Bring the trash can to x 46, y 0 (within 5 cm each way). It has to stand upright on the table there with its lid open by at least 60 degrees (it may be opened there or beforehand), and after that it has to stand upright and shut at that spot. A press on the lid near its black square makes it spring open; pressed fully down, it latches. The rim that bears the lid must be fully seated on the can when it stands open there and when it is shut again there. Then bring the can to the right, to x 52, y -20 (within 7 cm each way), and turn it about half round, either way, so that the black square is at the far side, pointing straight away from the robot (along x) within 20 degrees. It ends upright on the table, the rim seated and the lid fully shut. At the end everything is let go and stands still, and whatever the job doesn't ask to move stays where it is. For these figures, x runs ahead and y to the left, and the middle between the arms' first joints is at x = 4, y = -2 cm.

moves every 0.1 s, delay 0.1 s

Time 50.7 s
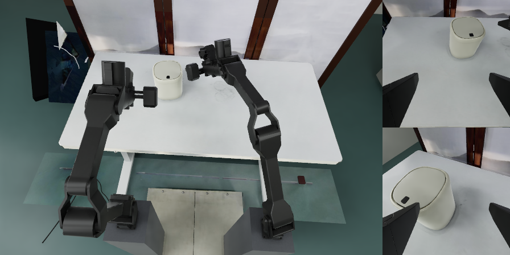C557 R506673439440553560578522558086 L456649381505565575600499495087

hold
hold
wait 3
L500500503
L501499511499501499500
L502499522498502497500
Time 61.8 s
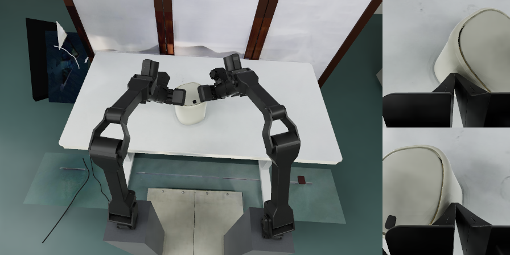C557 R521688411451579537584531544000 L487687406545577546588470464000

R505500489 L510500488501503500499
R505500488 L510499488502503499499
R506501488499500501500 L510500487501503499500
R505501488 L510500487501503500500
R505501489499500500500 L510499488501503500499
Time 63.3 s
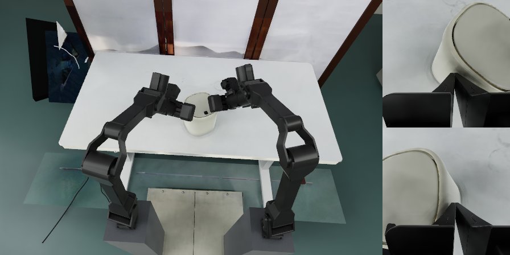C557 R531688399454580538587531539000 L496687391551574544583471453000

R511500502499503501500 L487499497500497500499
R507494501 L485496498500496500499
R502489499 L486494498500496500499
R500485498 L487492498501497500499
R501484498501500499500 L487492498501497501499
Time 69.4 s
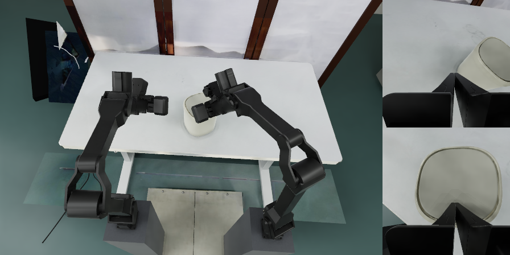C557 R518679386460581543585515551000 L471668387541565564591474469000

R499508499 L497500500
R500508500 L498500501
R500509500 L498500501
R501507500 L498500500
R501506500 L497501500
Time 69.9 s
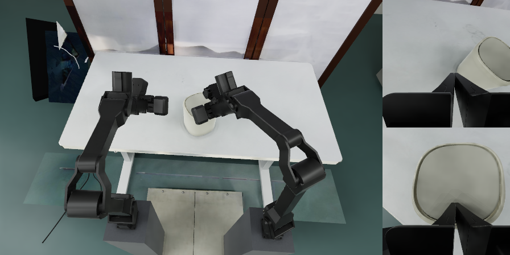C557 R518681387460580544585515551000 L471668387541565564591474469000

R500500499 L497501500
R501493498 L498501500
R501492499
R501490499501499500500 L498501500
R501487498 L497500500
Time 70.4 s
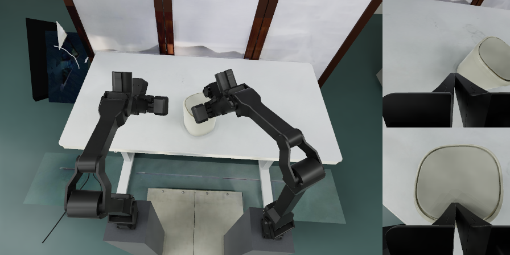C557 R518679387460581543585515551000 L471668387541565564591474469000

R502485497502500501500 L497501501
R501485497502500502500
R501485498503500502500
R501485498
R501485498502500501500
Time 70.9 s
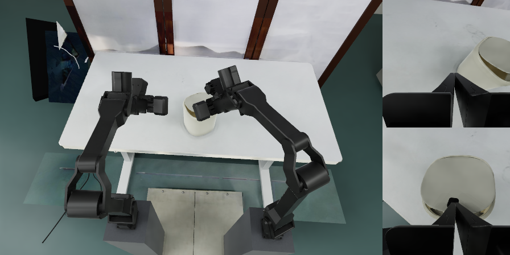C557 R518672386458578546584515552000 L471668387540565564591474469000

R502488498
R500488501502500501500
R498487504503500501500
R497485506503500502500
R497486505502500501500
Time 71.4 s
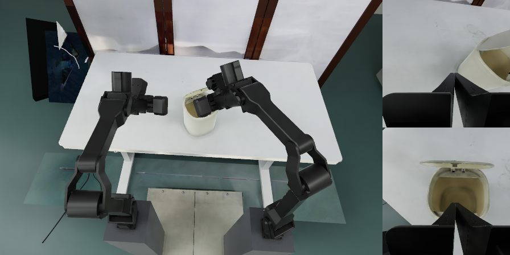C557 R518666386457576549584514552000 L471668387540565564592474469000

R497486505502500501500
R498487505502500501500
R497486505503500501500
R497486505503500501500
R498491504
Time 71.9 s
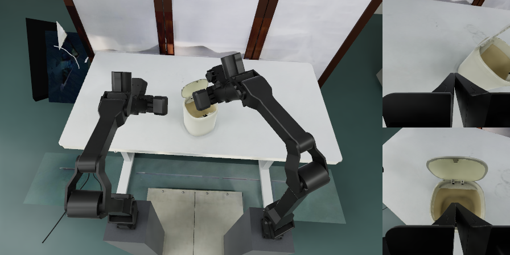C557 R517658389455573552584514553000 L471668387540565564592474470000

R498491504501500501500
R498489504501500501500
R497487505502500501500
R498491504
R499497502
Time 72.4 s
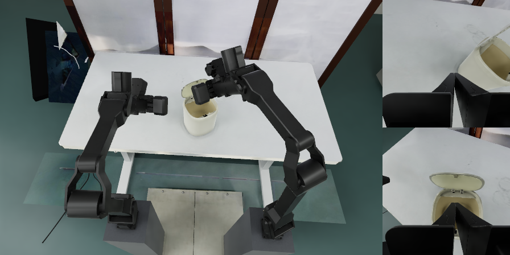C557 R516653391454571554583513553000 L471668387540565564592474470000

hold
hold
hold
R497500505
R494500510
R493499513
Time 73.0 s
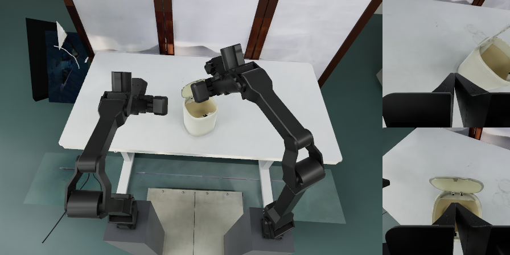C557 R515653393454571554584513553000 L471668387540565564592474470000

R493500513
R493500513
R493500513
R493500513
R493500513
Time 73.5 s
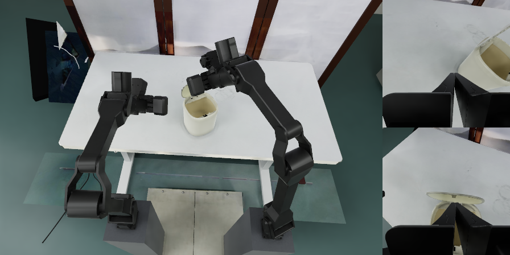C557 R512653400454571554584513553000 L471668387540565564592474470000

R495499509
R495500508501500501500
R494502510
R492502513502500501500
R492502514
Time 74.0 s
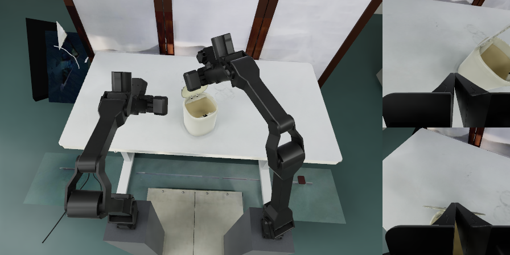C557 R509653405454570555584513553000 L471668387540565564592474470000

R493501513
R493501513501500501500
R493501513
R497507505500500500500
R502511496498500499500
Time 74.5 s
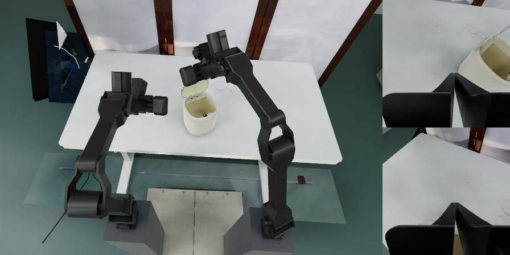C557 R506654411453568556583513554000 L471668387540565564592474470000

R503511494497500498500
R504506492
R506503489499499499500
R507506488498500499500
R507506488
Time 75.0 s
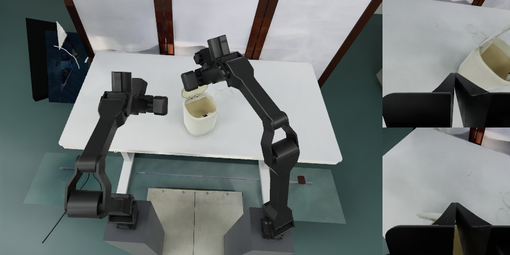C557 R508658407455571554584513553000 L471668387540565564592474470000

R507505487498500499500
R507506488
R507506487498500499500
R507506487498500499500
R504504492
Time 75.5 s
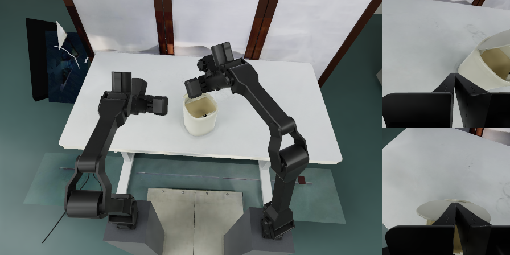C557 R511660400456573552584513553000 L471668387540565564592474470000

R503505494498500499500 L505500504499501500500
R504505493 L509501508498502500500
R505508492497500499500 L510502511497502500499
R504508492 L510502511498502500500
R504507492498500499500 L510502511498503500500
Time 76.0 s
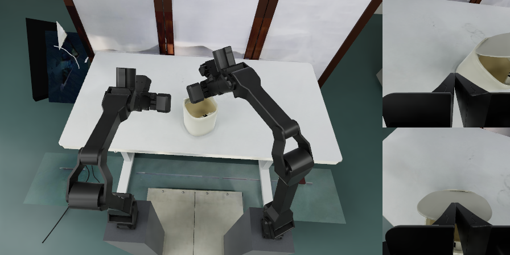C557 R513663397457575549584514553000 L474669390541567562591474468000

R505507492498500499500 L510502510497503500500
R504507492497500499500 L510502511497503500500
R504508492497500498500 L510502510497503500499
R503505495 L507502507
R503505496 L507502507
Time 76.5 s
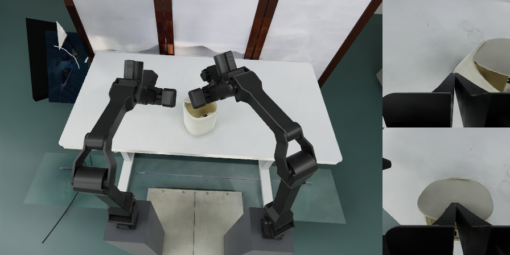C557 R515666393458578546584515552000 L479670395544570556589472465000

R503507495499500500500 L509502509498502500500
R502508495498500499500 L510502511497502500499
R503508495 L510502510497502500500
R502508495 L510502510498502500499
R503509494498500499500 L510502511498502500500
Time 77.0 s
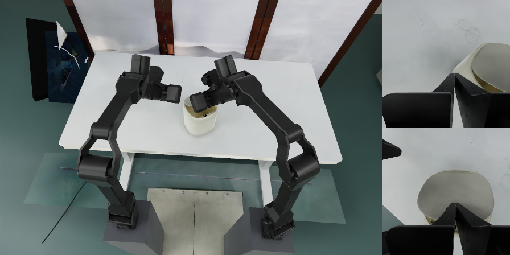C557 R516670391459579545584515552000 L483671399546572553588471463000

R503508495 L510502511497502500500
R503508495 L510502510497503500500
R502506496 L506501506
R502506498 L506501507498501500500
R501506498499500500500 L509502509498501501500
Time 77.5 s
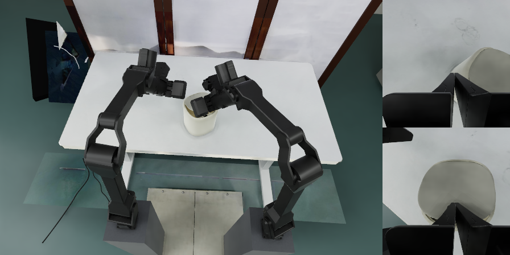C557 R517673388460580543585515551000 L488672404547574548587470461000

R501508498 L510502511498502501500
R501508497 L510502510498502500499
R501509497 L510502510497502500500
R501508497 L510502511497502501500
R501507497 L510502511497502501499
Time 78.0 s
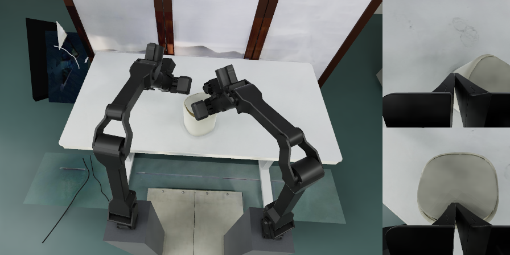C557 R518677387460581543585515551000 L493673409548576544586469460000

R502507498 L510502510
R501508498 L508502509498501500500
R500509499 L506501507
R500508499 L504501506499501500500
R500508500 L505500505499501500500
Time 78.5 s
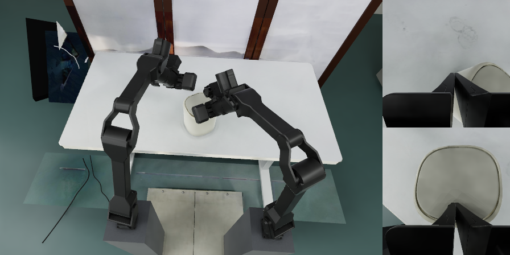C557 R518680387460581543585515551000 L497674413548578540585469459000

R500509500 L505501505
R500509500 L505501505498501501500
R500507499 L506501507
R500505499 L507501507498501500500
R501500498 L509502508498501500500
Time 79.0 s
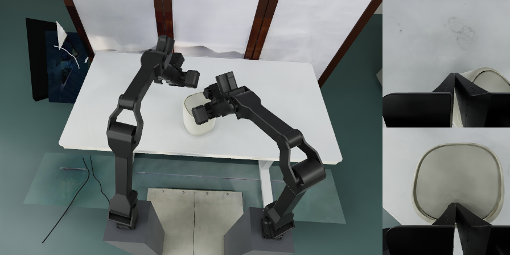C557 R518681387459579545584515551000 L500674416548579537585468458000

R501494499 L510502510497501501500
R501492499 L510501509498502501500
R503491495 L508502508
R504492491 L507502508501501499499
R505492489 L507503508502501499499
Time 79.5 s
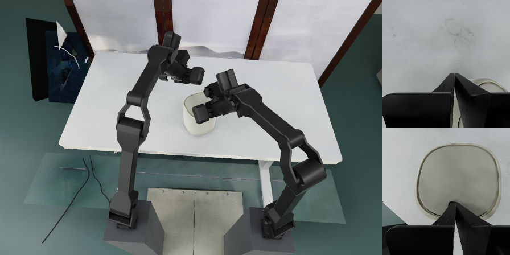C557 R519679386460581543585515551000 L504676420548581534584468457000

R505494491 L506502505
R503500490500499502500 L504503502
R501504488500497505500 L503507499498501500499
R499506487500496507500 L502509498
R499504488500497507500 L502507498498501501500
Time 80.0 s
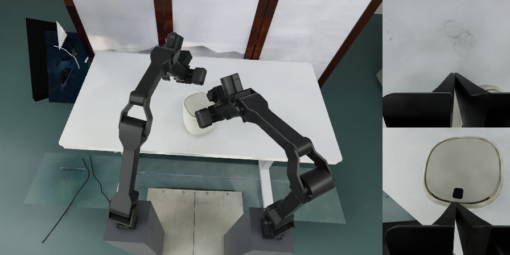C557 R520678380455579542583519553000 L506678422549580533584467456000

R499505489500497505500 L503508497498500501499
R499504490500498505500 L502505498498500501500
R500503494500499503500 L500505499
R500504496500499502500 L500503499
R499505497500498502500 L501505499499500500500
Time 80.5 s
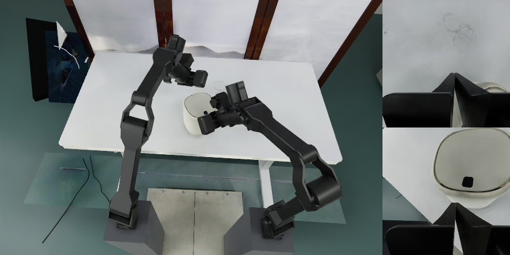C557 R519680376447575541579525556000 L507681421548582531584467456000

R499507496500498503500 L501507499
R499506497 L500505499498500500500
R499505498500499502500 L501506498
R499505498 L500504499
R499504497500499502500 L500505499
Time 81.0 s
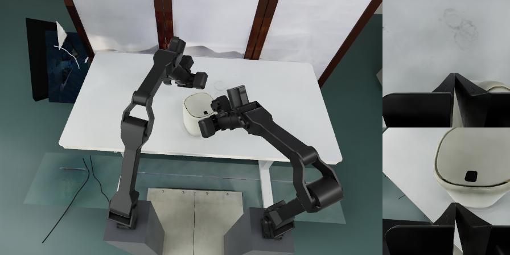C557 R519683374444573539577528558000 L507683420548583529584467457000

R499504498 L500504499499500500500
R499503499
R500503500 L500501500
R500504500 L500502500
R500505500 L500503500499500501500
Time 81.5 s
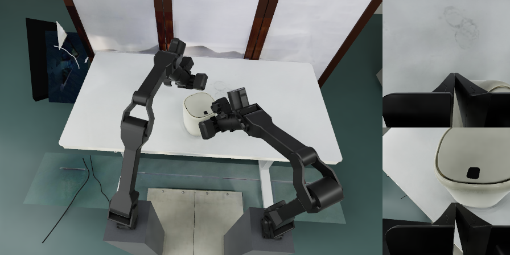C557 R519684374443572539576529558000 L507684420548583528584466457000

R500505501 L500504499
R500504501 L500502499
R499505500 L501504499
R499505500 L500503500499500500500
R500505501 L500503500
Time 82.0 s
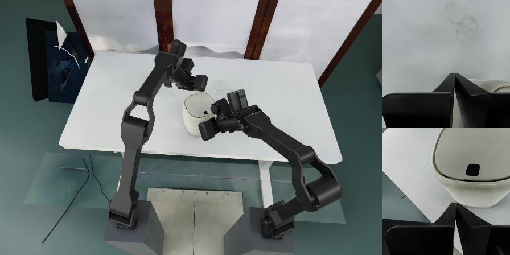C557 R518686374443572539576529558000 L508686419547584527584467457000

R500503501
hold
hold
hold
R498501505 L502500495498501500500
R495501510 L505500490497502500499
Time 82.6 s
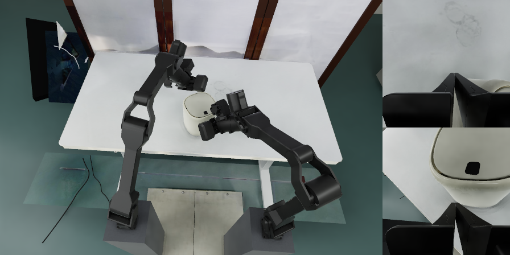C557 R518688375443572539576529558000 L508687419547584526584466457000

R495500512 L505500490498502501500
R496500510 L505500490498502501500
R497500507 L503499494
R498499505 L501499496
R500500503 L503500496
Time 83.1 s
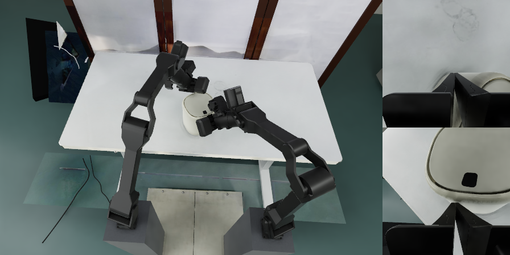C557 R516688378442572538576530558000 L508687416546585524584467457000

R501499503 L503500496
R503499503501501501500 L503501497
R506499504501502501500 L503500496
R508500504501503500500 L504501496
R510499505501503499500 L504500496498502500500
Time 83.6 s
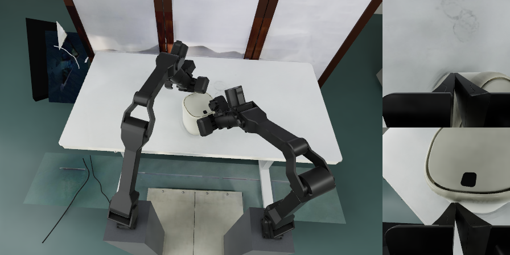C557 R518688379442571539576531558000 L508686416546585525584467456000

R513500506500504499499 L505501495
R514499507500505500499 L505501494
R515499508501505500499 L506502493
R515499507501504500499 L506502494498502500500
R515498507501504500499 L506501494497502500499
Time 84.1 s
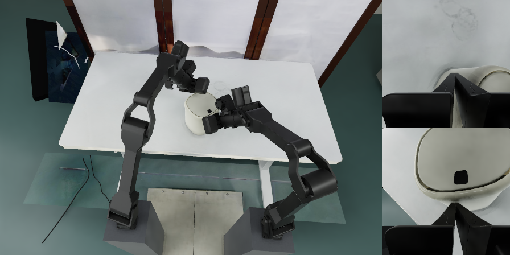C557 R523688381445572542579531552001 L509686415546585524584467456000

R515498507501505500499 L506501493
R515499508501505500499 L507501493
R514499507501504500499 L507501494498502500499
R509499505 L506501494
R508498505501502500499 L506500494501502499499
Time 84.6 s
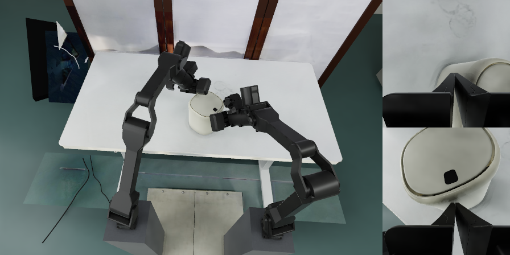C557 R532688384449572546584530546001 L510686413545587521584467456001

R510498507501504500499 L508502494502502498499
R513498509501504500499 L510501493503503498499
R513499509500504500499 L509501492502503498499
R513498509500504501499 L510501492502502498499
R511498508501503501499 L509501493503502499499
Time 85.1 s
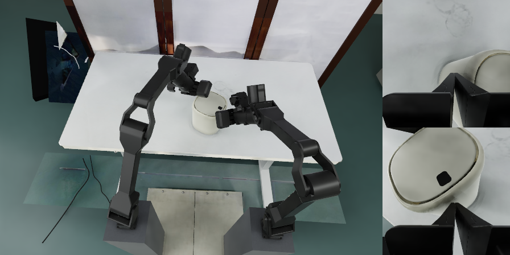C557 R537688387452572550587529541000 L511686412548585524582467453001

R511498508501503500500 L510501492503502499499
R511498508501503500500 L508501493503503498499
R507498506 L506501494501502498499
R506499506499502500500 L508501494501502499499
R507499508498502500500 L509501494502502499499
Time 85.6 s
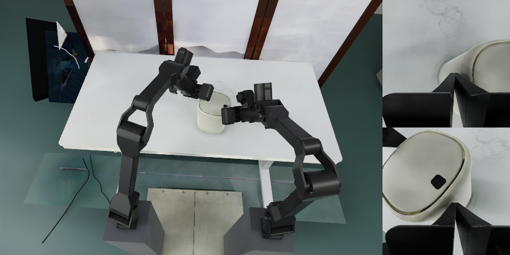C557 R543688390455572553589529535000 L514686409550582527580468450001

R510498510497503500500 L509500493503503498499
R510499509497503500500 L509501492503503498499
R509499509497503500500 L509500493503503498499
R510499509497503500500 L509500494503502498499
R510498510497503500500 L510501493503502498499
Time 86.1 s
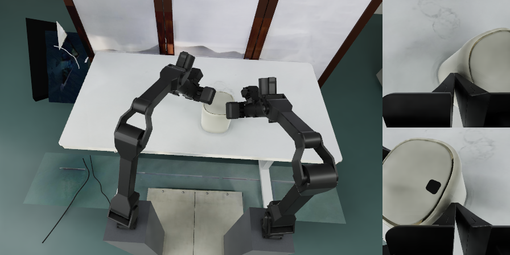C557 R549688394459575551591530529000 L516686407553580530578469446001

R509499510497502500500 L509500493504502498499
R509500510497502500500 L510499492504503498499
R509500510497502500500 L511499492503503499499
R509500510497502500500 L512499492503503499499
R509499510496502500500 L512498493503503498499
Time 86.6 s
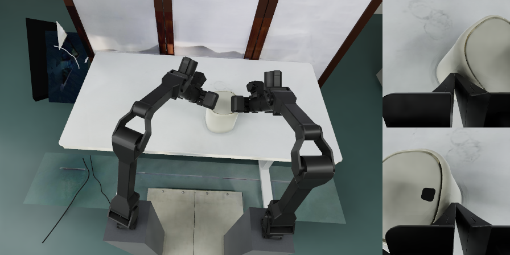C557 R555688399461578549592532522000 L520687404555577533576470442001

R508500510496502500500 L513499492503504498499
R508500510496502500500 L513498492503504498499
R508500511497502500500 L513498492503504498499
R508499510497502501500 L512498492503503498499
R504499506 L509498494502502498499
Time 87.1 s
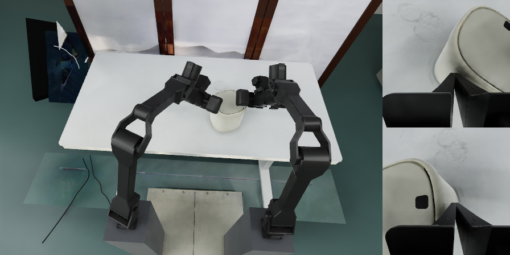C557 R561688405465582545593532515000 L525687400559574534572471437001

R503499506496501501500 L511498494501503499499
R505500509494501500500 L513498494501504499499
R507499511493502500500 L517498492501505499499
R506499511493501501500 L517499492501504499499
R505499511492501501500 L517498492502504498499
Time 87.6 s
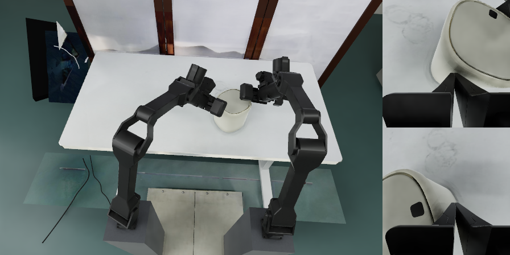C557 R566688409466585540594533509000 L529687398561573532569471434001

R502499507494501501500 L513497494502503498499
R500499506 L513498495501503499499
R500500508 L515497495500504500499
R501500509 L518497494500504499499
R500499509500500501500 L518497494501504499499
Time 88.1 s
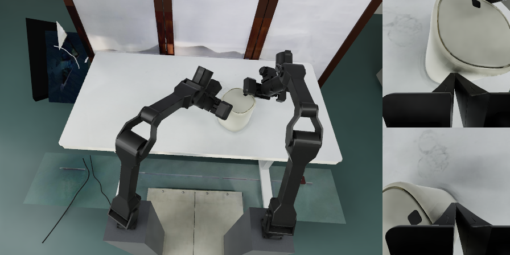C557 R569689414467587535594534504000 L535687395562572530566472430001

R499499508 L518497494501504499499
R499499508499500501500 L518497495501504499499
R499500508 L518497495500504499499
R499500508 L518497494500504499499
R497500505499500501500 L513497496501503499499
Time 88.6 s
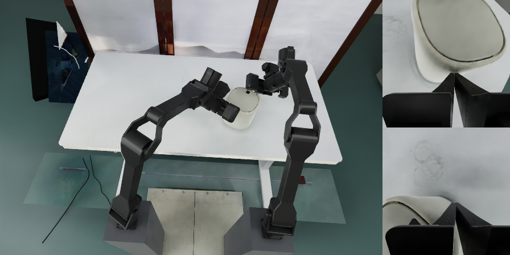C557 R573688419467587537594534503000 L542687392564572526562471427001

R497500504501500501500 L512497497501503499499
R497500505502499501500 L514497498501503499499
R497500507503499500500 L517497498501503499499
R498500507503499500500 L518496498501503499499
R496501504 L512497499
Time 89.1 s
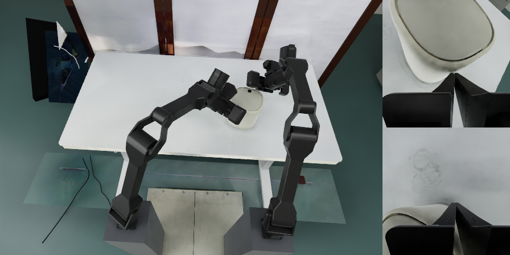C557 R574687423468586541594534503000 L549687390566572522558470424001

R496501503501499501500 L509496500501501500499
R497502503502500501500 L510497501501501500499
R497502502 L509497501
R497502500 L506497501501501499499
R500503504500500500500 L500498497
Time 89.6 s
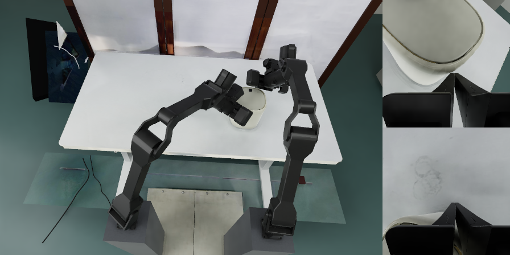C557 R574687425468584544594534505000 L554687388567572519555470422000

R502502509502500500500 L496498492
R505502513503500500500 L493499490
R505501510 L494499492
R504493505503501500540 L497494494501501500540
R502488502504501500540 L497488496501501500540
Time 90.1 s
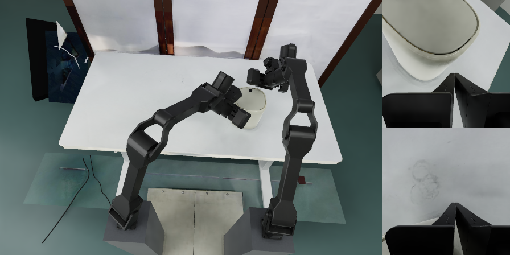C557 R575688429468583546594534505004 L552686386568571521555471421004

R501485501504500500540 L497486496500500500540
R501485501504500500540 L497485496500500500540
R502485502504500500538 L497485496500500500538
R502485502504501499525 L498485496500500500526
R502485502504500499500 L498485496500500500505
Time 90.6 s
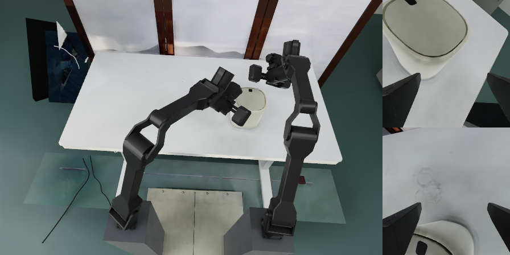C557 R576682430468580551594533507085 L551679384568571521554471421084

R502485501504500500500 L497486496
R501490501 L498491497
R501490498503500500500 L497491497
R501488496504500499500 L495488496
R501486495504501499500 L494487494
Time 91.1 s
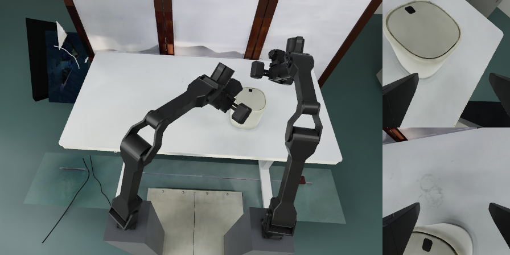C557 R576676430469577556594532508086 L550673382568571520554471421086

R500485495504501500500 L495486494
R501486494504501500500 L495487494
R502487495504500500500 L494487494
R501486495504500499500 L494487494
R501486495503500499500 L494487494
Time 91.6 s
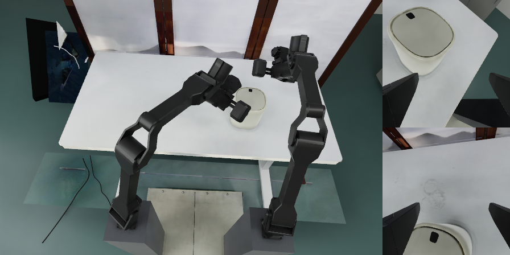C557 R577669427470573561595531510086 L547667379568571521554471421086

R501491496 L496491496
R500495498 L499495498
L500498500
hold
hold
